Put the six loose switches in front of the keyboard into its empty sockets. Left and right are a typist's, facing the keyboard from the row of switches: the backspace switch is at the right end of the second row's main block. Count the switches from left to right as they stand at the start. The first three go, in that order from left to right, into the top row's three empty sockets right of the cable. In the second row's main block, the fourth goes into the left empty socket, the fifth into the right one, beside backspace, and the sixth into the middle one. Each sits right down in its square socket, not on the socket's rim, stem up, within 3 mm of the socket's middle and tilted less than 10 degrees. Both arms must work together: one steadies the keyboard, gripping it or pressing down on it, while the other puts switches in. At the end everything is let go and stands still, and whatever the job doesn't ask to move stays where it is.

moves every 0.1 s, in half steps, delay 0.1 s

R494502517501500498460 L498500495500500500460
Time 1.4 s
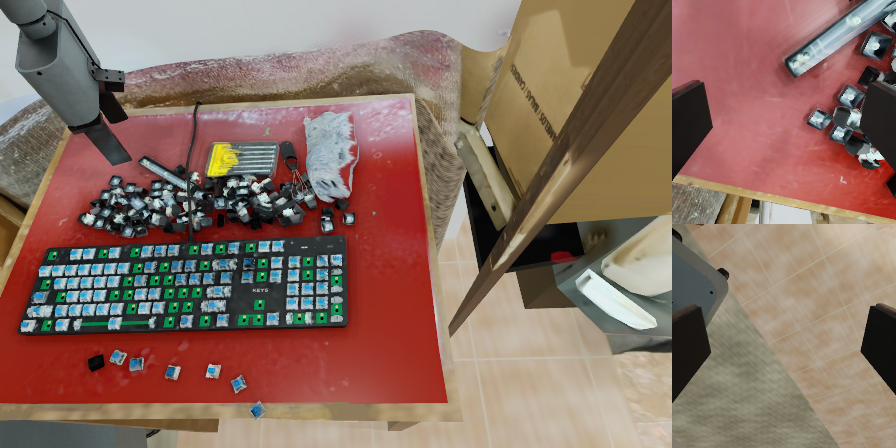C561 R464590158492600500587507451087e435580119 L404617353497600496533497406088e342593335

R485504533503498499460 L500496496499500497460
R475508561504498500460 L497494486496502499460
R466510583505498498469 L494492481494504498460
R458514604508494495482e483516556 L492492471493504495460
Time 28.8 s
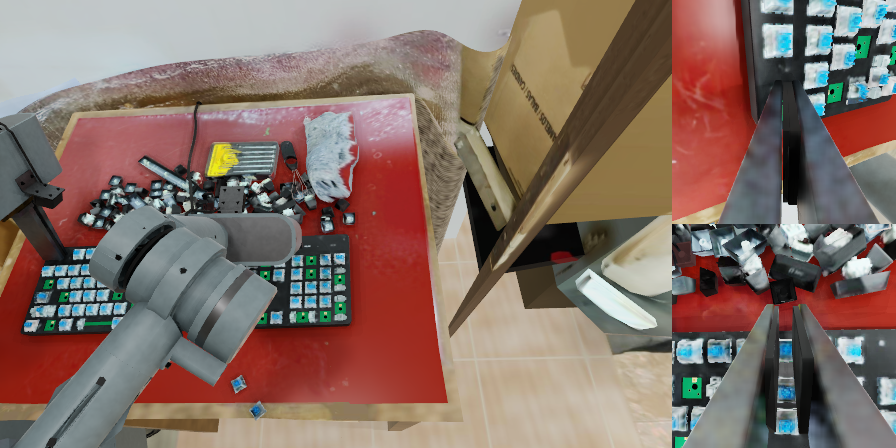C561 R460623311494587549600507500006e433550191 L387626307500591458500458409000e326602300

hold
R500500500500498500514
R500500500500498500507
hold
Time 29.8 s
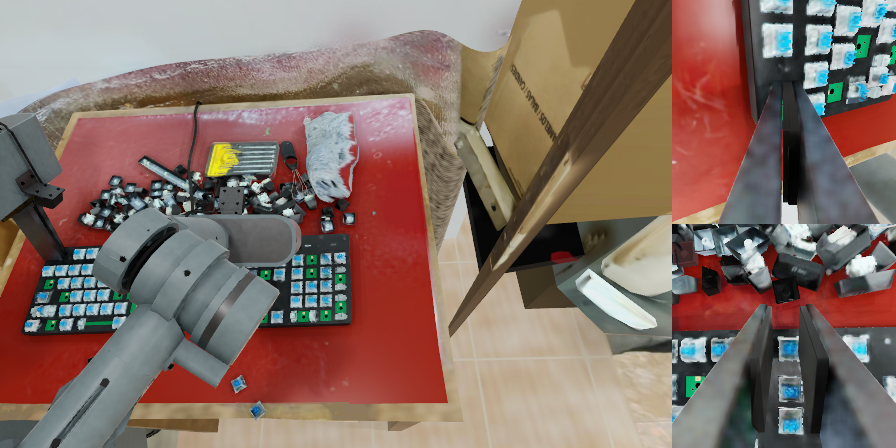C561 R459623311493587549600508500014e433551190 L387626307500591458500458409000e326602300

R496468481
R491464462500502500500
R488476431500506496506
R484490408500506494506
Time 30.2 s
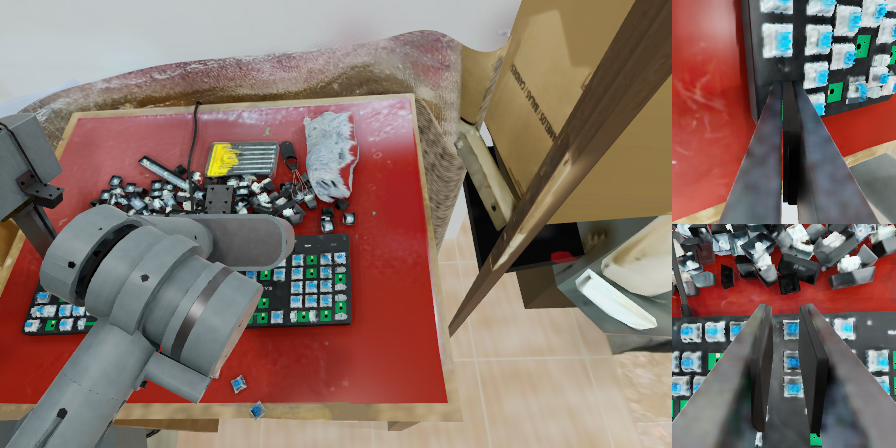C561 R458615305494587549600507499016e437554183 L387626307500591458500458409000e326602300

R480502394500506496500
R479504392501508496500
R480506396502508494500 L500502500
R480514400500508494500
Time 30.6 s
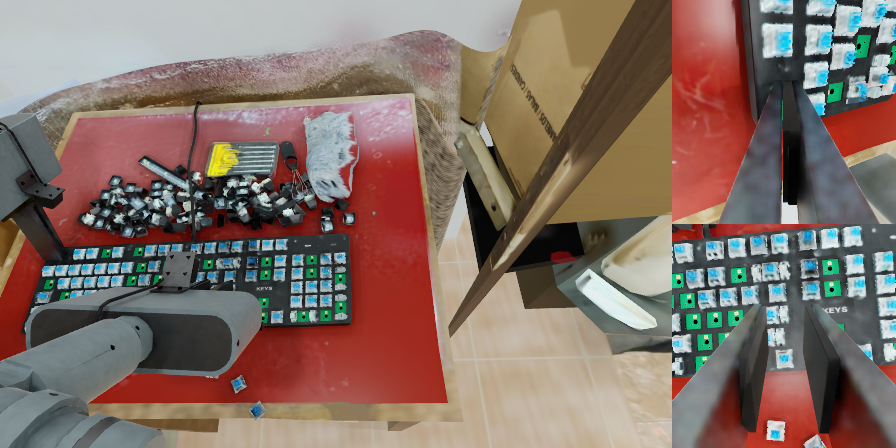C561 R454614284500586550600504493019e442564161 L387626307500591458500458409000e326602300

R485528426500508496500e489540427
R491542450500506496500e479538447
R495538474
R497528492
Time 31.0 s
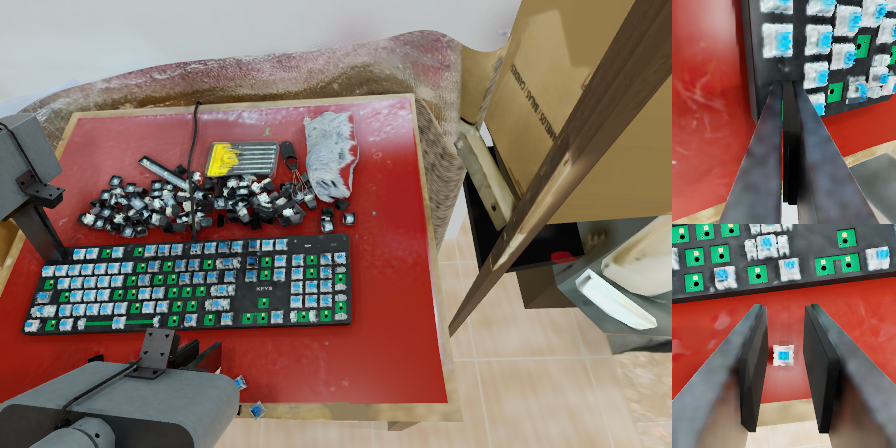C561 R451621270505587550599500489019e441572146 L387626307500591458500458409000e326602300

R498518499
R500510500
R500504500
hold
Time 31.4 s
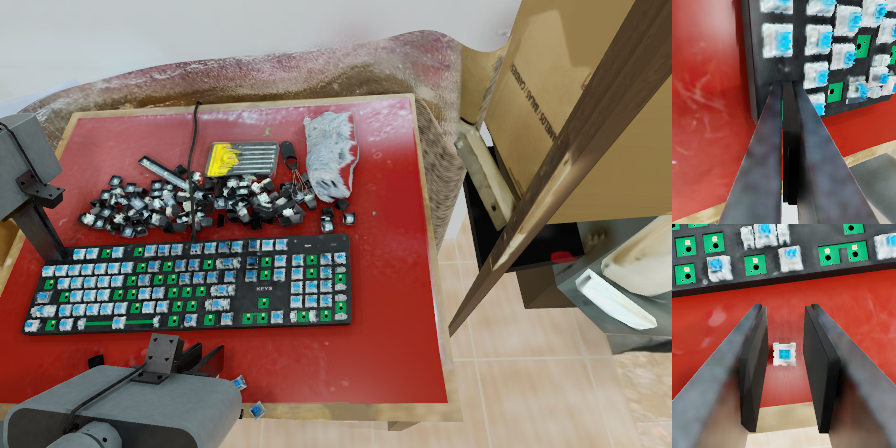C561 R451623270506586550599500488019e440573145 L387626307500591458500458409000e326602300

hold
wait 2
R501506498500502500495
R500514496500502500495
R497514497
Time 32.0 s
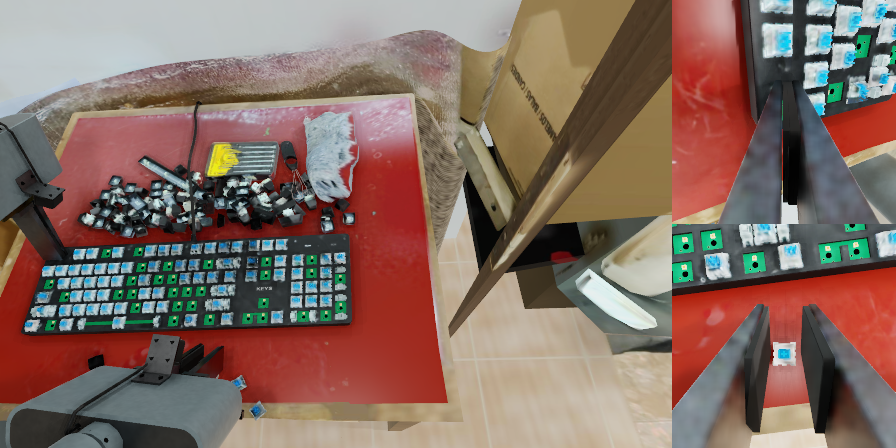C561 R451624270506586550599500488016e439573145 L387626307500591458500458409000e326602300

R499512497
R501506498500500500495
R500502500500500500495 L500500500
R500502500500500500495
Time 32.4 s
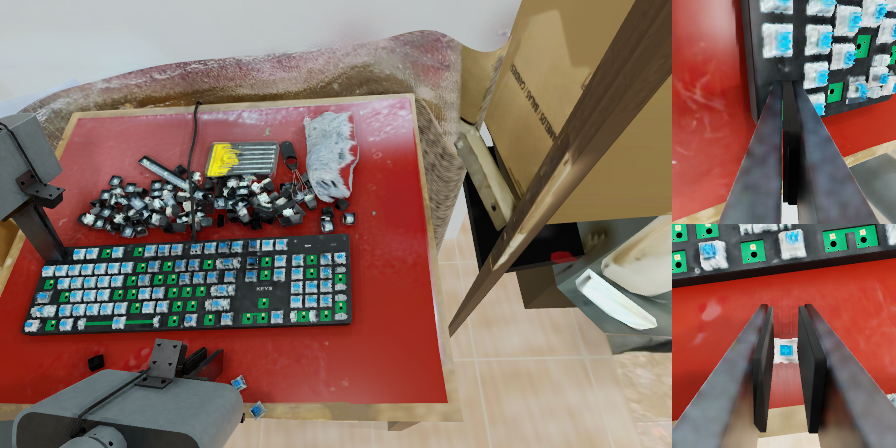C561 R450626270506586550599500487012e439574144 L387626307500591458500458409000e326602300

R500500500500500500495
R500500500500500500495
R500500500500500500495
R500500500500500500495
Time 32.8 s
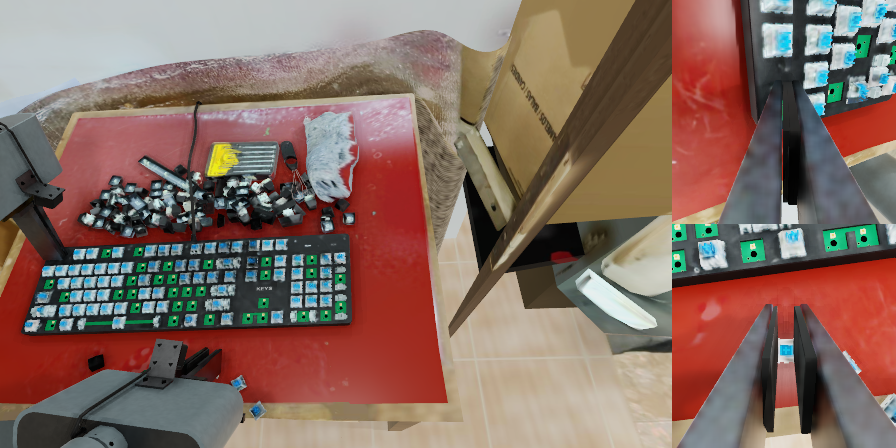C561 R450626270506586550599500487008e439574144 L387626307500591458500458409000e326602300

R500500500500500500506
hold
hold
hold
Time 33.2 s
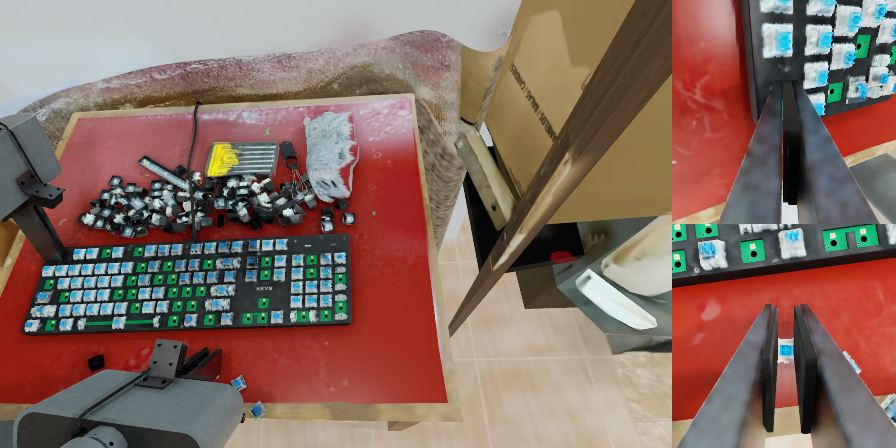C561 R450626270506586550599500487008e439574144 L387626307500591458500458409000e326602300

R500490500
R500480500
R495464507
R489452513500498500500
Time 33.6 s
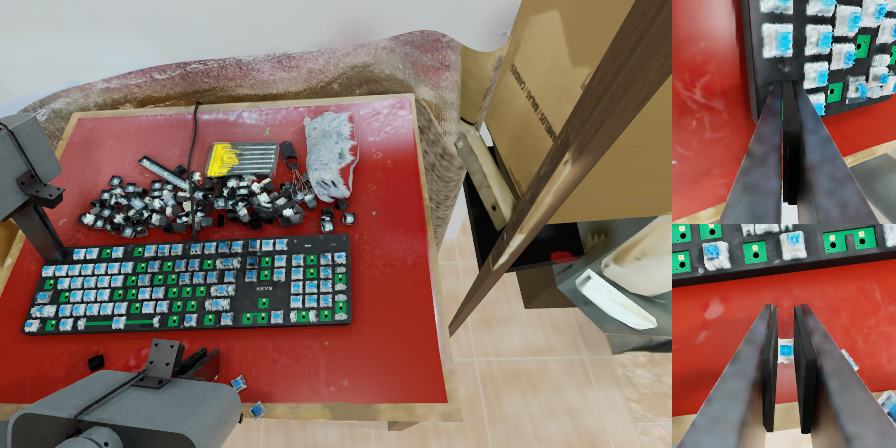C561 R450625269506587549599500488008e439573145 L387626307500591458500458409000e326602300

R469458537501496503500
R450466558501494503500
R438476573499494504500
R432484577499492504500
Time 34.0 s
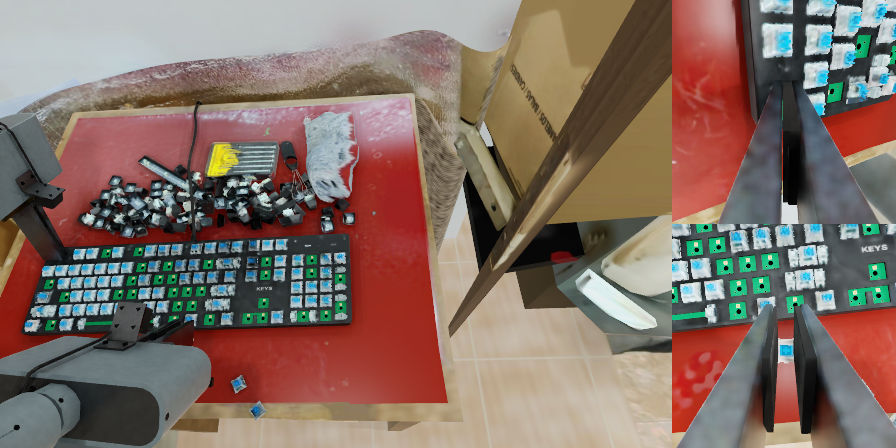C561 R443616278503587550600502490008e439571154 L387626307500591458500458409000e326602300

R430490578500492504500e463500580
R430494576500492504500e457500578
R434500571500492506500
R440504567498492506500
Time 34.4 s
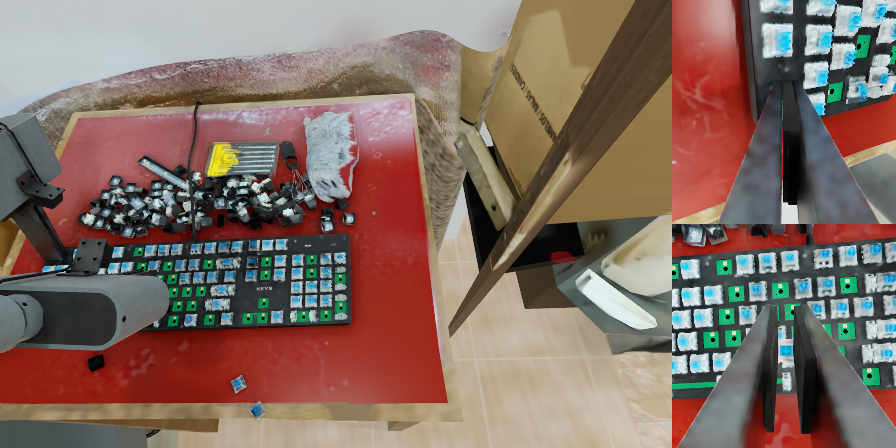C561 R429615293498587549600505496008e433570170 L387626307500591458500458409000e326602300

R453514551499494504500
R464520540501494503500
R480522520
R493520506
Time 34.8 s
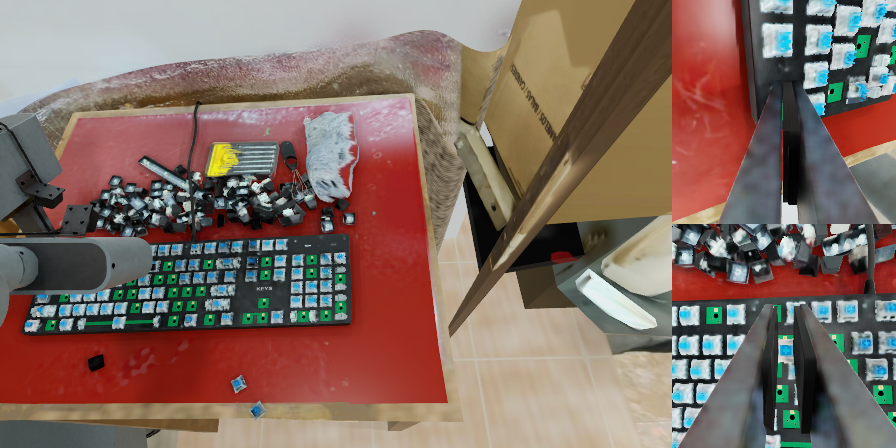C561 R420618303493587549600508500008e427569180 L387626307500591458500458409000e326602300

R497514501
R498510499
R500508500e511492500
R500506500e513490501
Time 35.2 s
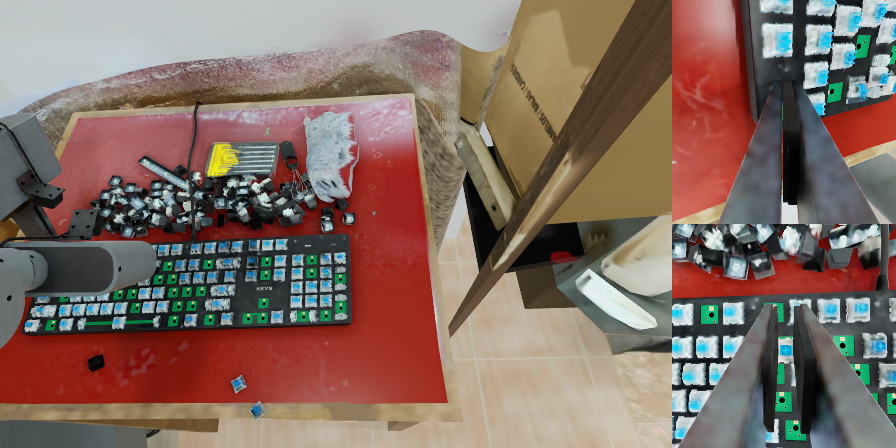C561 R419621304493587549600508500008e426569180 L387626307500591458500458409000e326602300

hold
hold
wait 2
R500504500
R501508498
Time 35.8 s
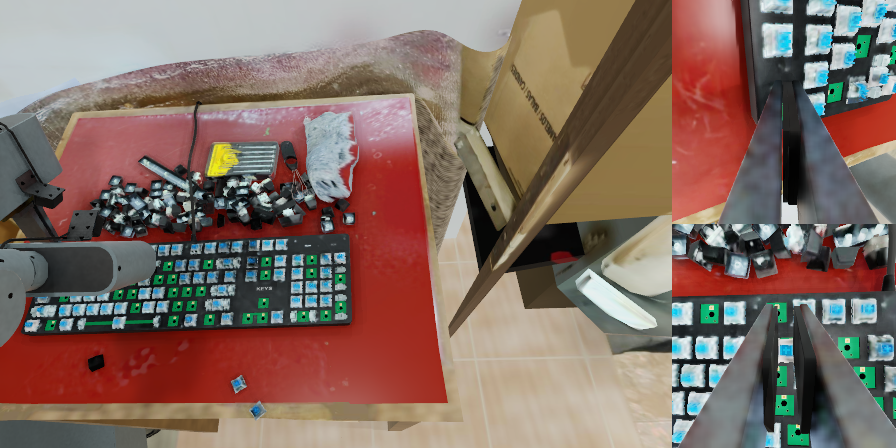C561 R419621304493587549600507501008e427568180 L387626307500591458500458409000e326602300

R503508499
R503508499
R502506501
R504504500
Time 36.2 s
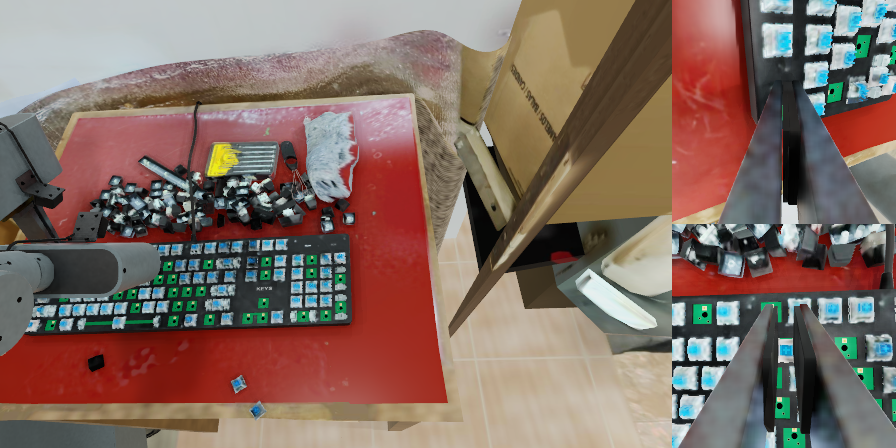C561 R420622304493587549600507500008e427568179 L387626307500591458500458409000e326602300

R504504500e510490502
R504504501e510488502
R502502501
R496502499
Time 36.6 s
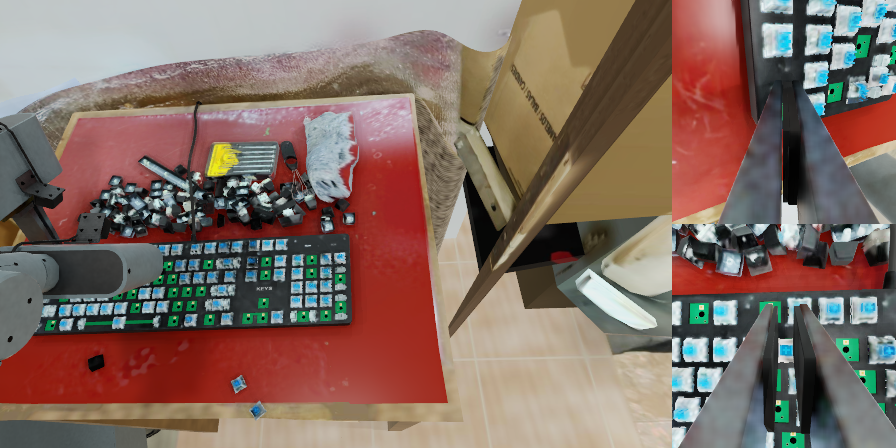C561 R420623305493587549600508501007e428568179 L387626307500591458500458409000e326602300

hold
hold
hold
hold
R500502500499500502514
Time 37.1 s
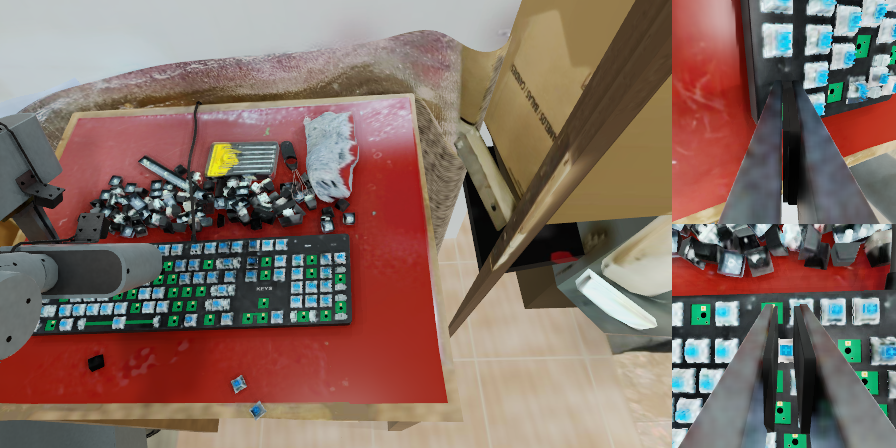C561 R420623305493587549600508501007e428568179 L387626307500591458500458409000e326602300

R500500500499500502506
hold
hold
hold
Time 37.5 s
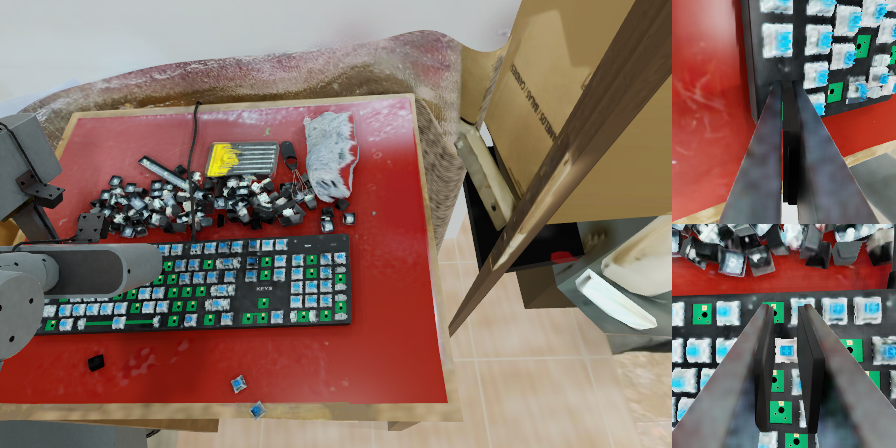C561 R419623305492587549600509501012e428567179 L387626307500591458500458409000e326602300

R500490500
R500478500
R513468488501498498500
R529462475501496498500
R551474451501488498507
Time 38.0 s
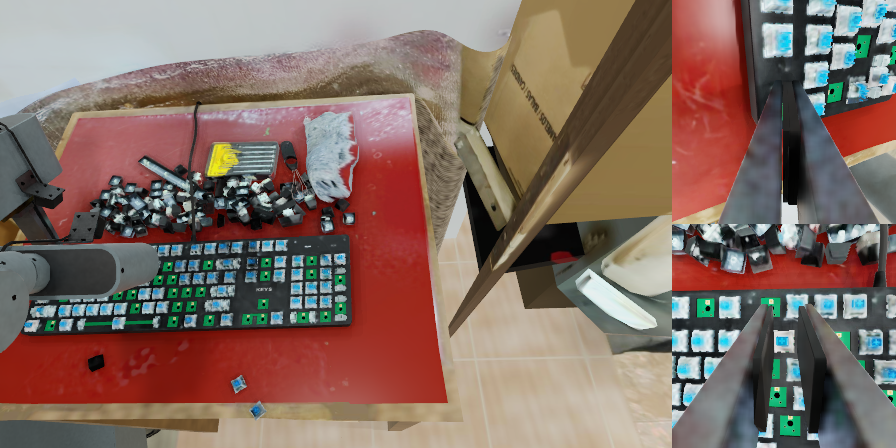C561 R421620302493587548600507502013e431566177 L387626307500591458500458409000e326602300

R567484436501482496507
R580492424501480496500
R582494420501476496500
R583498418501474496500
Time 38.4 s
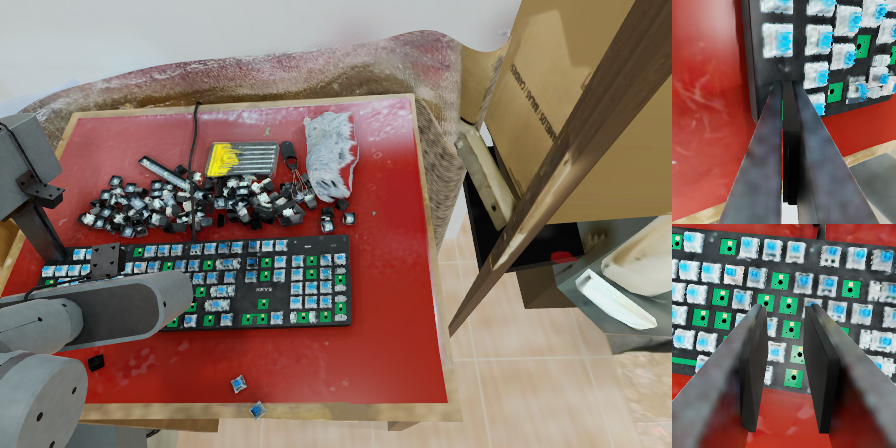C561 R435616288487587548598505517019e440565165 L387626307500591458500458409000e326602300

R583500418502472494500
R579506423502474494500
R572510429501476496500
R552524447501480498500e504504472
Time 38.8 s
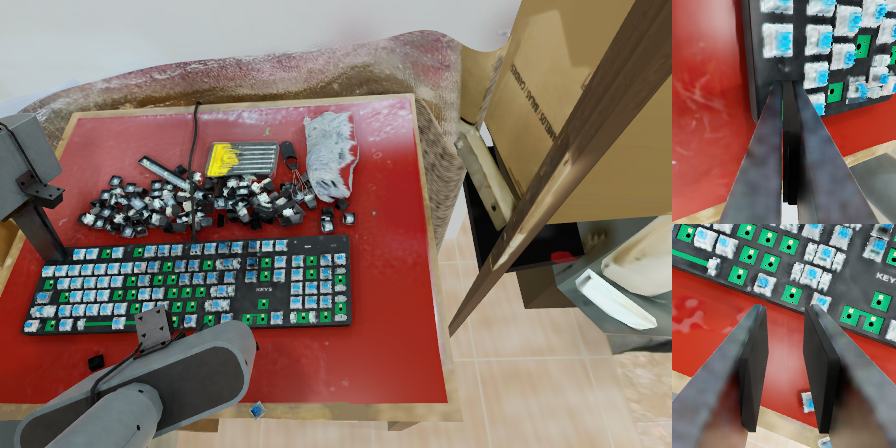C561 R451617272481587546593501538019e447563152 L387626307500591458500458409000e326602300

R538536463501484498500e495512485
R515534482501492498500
R504526495500496500500
R500516500
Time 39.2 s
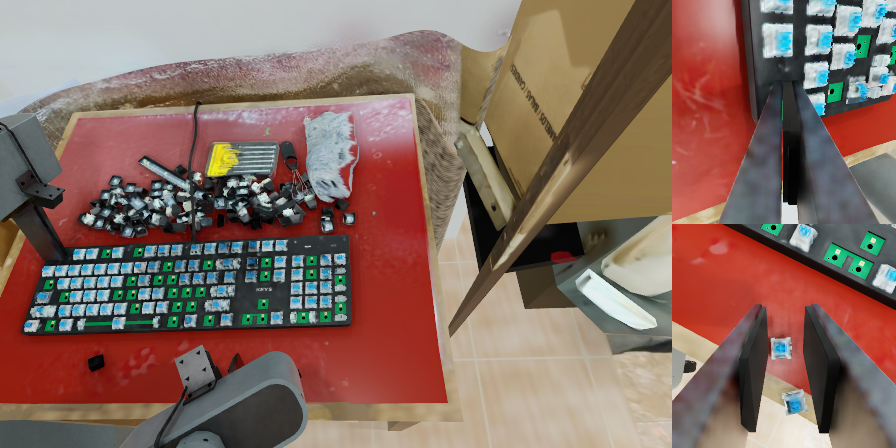C561 R458622265478587544589499546019e447563149 L387626307500591458500458409000e326602300

R500510500
hold
hold
hold
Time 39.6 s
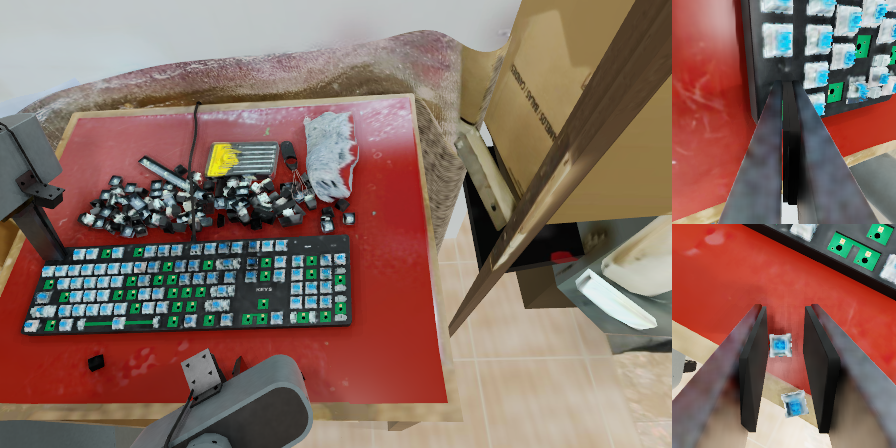C561 R458624265478587544588499547019e446564149 L387626307500591458500458409000e326602300

hold
R497506501500500500495
R496512500500500500495
R496512500
R498510499
R498504499500500500495
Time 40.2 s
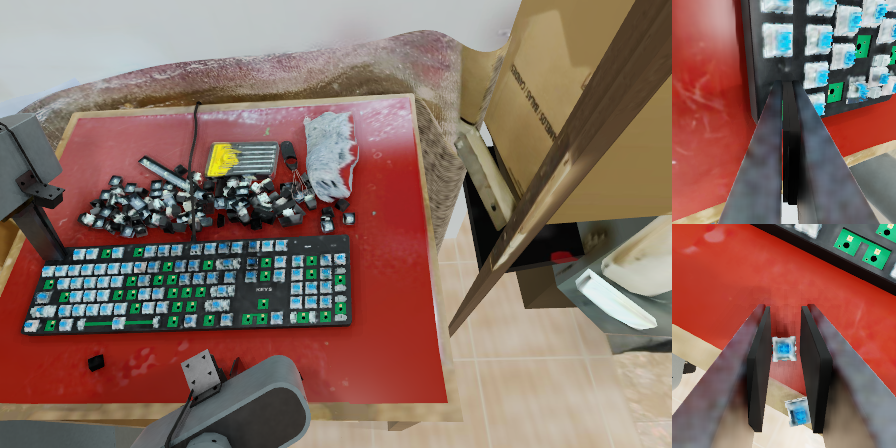C561 R457626265477587544588499547015e446565149 L387626307500591458500458409000e326602300

R498502499500500500495
R500500500500500500495 L500502500
R500500500500500500495
R500500500500502500495
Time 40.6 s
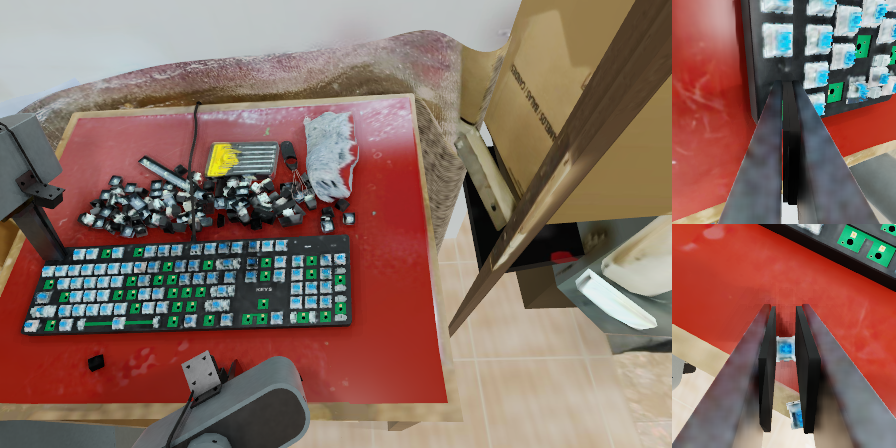C561 R457627265477587544588499547010e446565149 L387626307500591458500458409000e326602300

R500500500500502500495
R500500500500500500495
R500500500500500500506
hold
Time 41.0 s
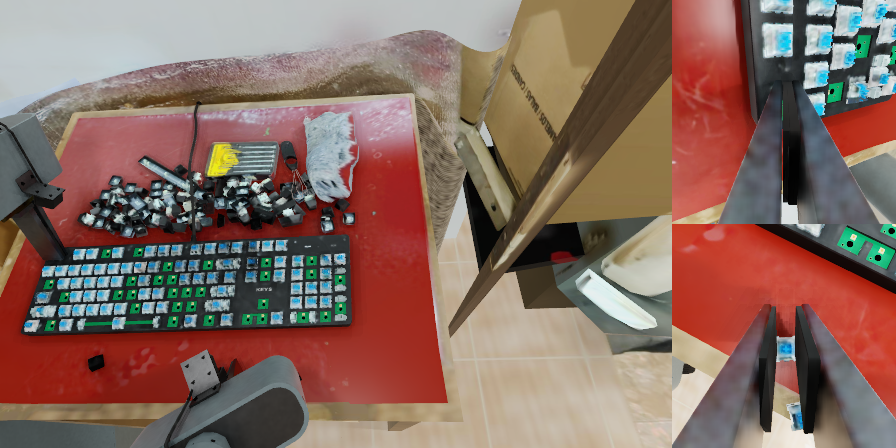C561 R457627265477587544588499547010e446565149 L387626307500591458500458409000e326602300

hold
hold
R500488500
R500478500 L498500499
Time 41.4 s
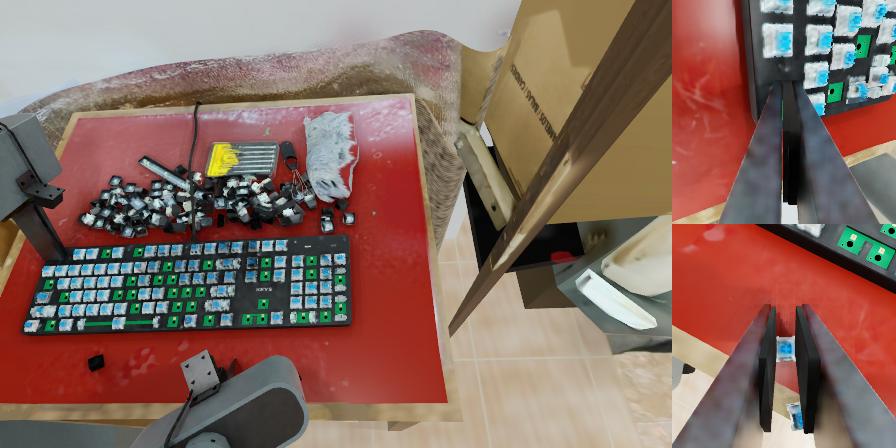C561 R457626265477587544588499547010e446565149 L387626307500591458500458409000e326602300

R497462514500504500500
R493450525499508502500
R481458555499516502500
R471470583499524502500
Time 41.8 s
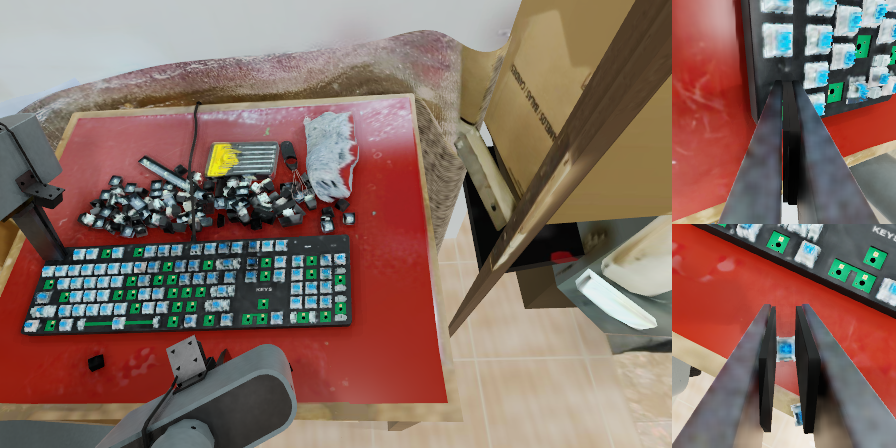C561 R455620269479587544591501542010e446563152 L387626307500591458500458409000e326602300

R463480597499528504500
R463488602499532504500
R463496597499532504500e456502586
R463500591499532504500e452502582
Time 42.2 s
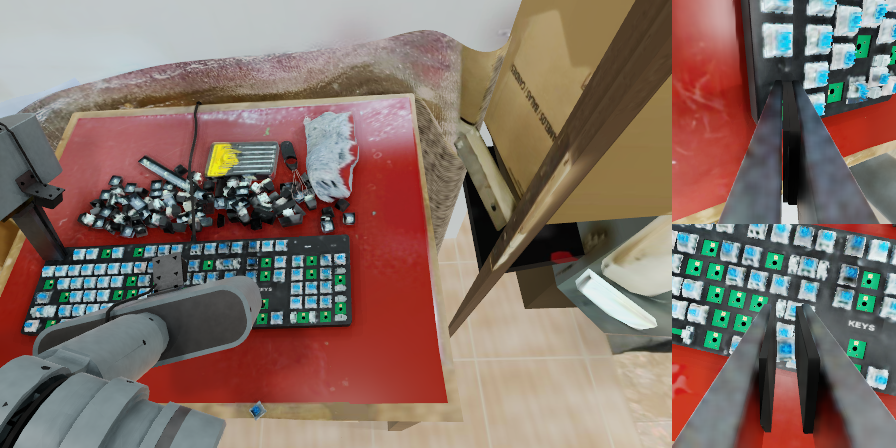C561 R449616289488587547598503520009e442561167 L387626307500591458500458409000e326602300

R470512574498528506500
R476520557499522504500
R483522532499514502500
R493522508499506502500
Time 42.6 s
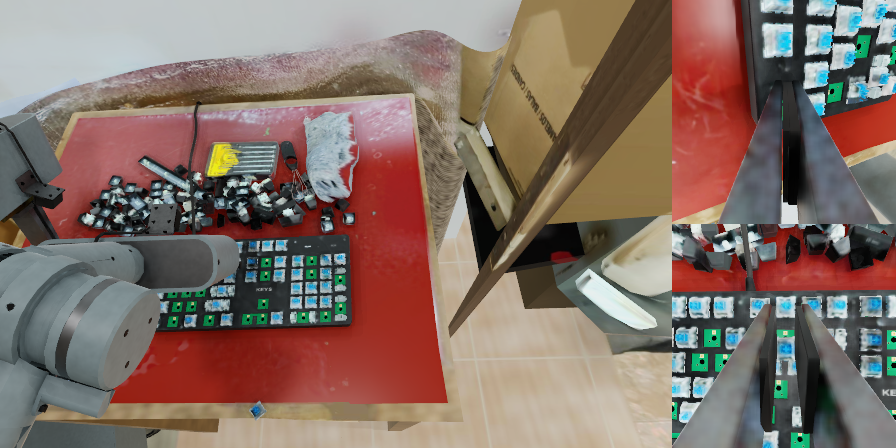C561 R444618303494587548600506501009e434561179 L387626307500591458500458409000e326602300

R499516502
R500512500
R500506500
R500504500
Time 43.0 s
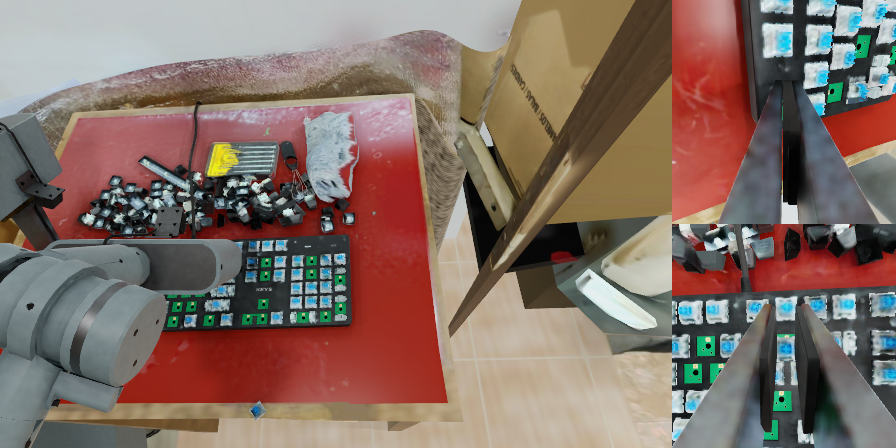C561 R444621303495588548600507499009e433562180 L387626307500591458500458409000e326602300

hold
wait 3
R497504501
R497508501
R500508500
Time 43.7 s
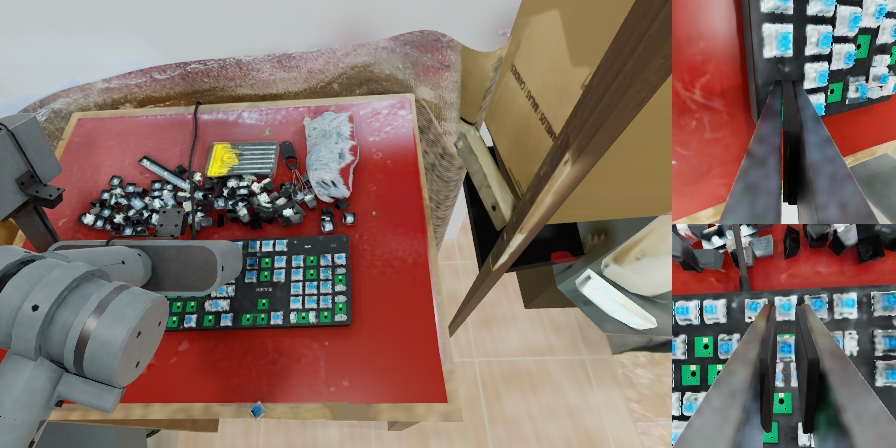C561 R444622304495587548600507498009e432563180 L387626307500591458500458409000e326602300

R502506501
R504506501
R504504500
R504504500
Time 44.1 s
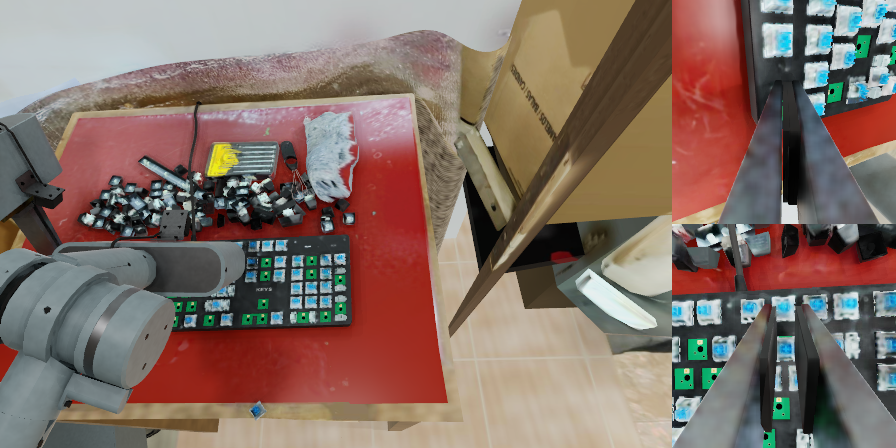C561 R444623304495587548600507498009e432563180 L387626307500591458500458409000e326602300

R502504501
R500504500
R498504499e508494497
Re510492497
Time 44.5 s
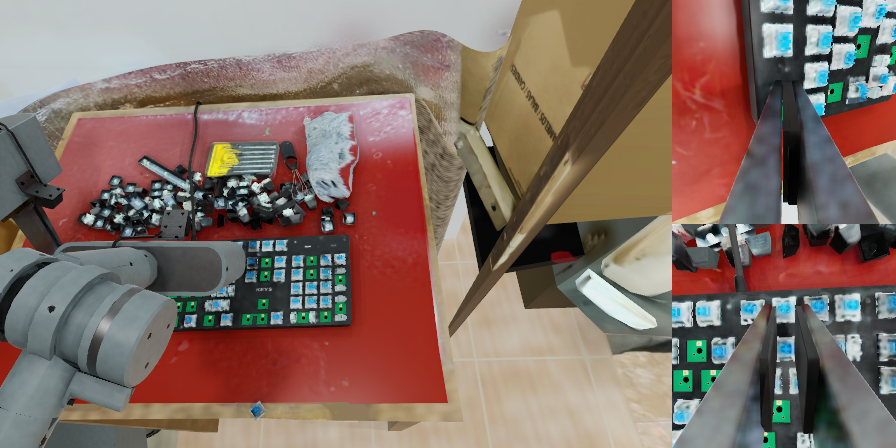C561 R444624304495587548600507499009e432563181 L387626307500591458500458409000e326602300

hold
hold
L500502500
hold
R500500500500500500514
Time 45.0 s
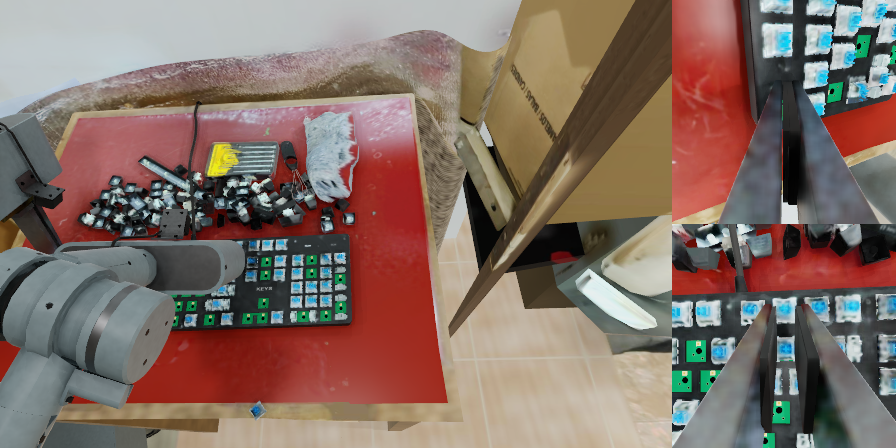C561 R444624304495587549600506499009e433562180 L387626307500591458500458409000e326602300

R500500500500500500505
hold
hold
hold
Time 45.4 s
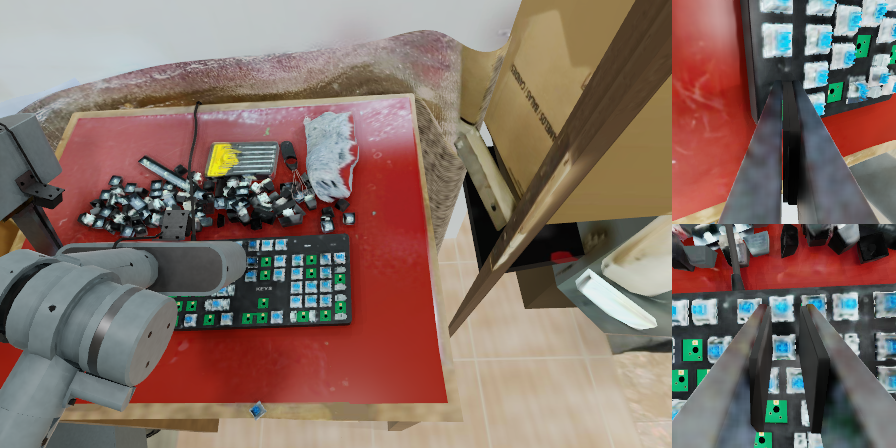C561 R445624304495587549600506499014e433562180 L387626307500591458500458409000e326602300

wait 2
R500490500
R500478500
R506468485501498498500
R513460473501494498500
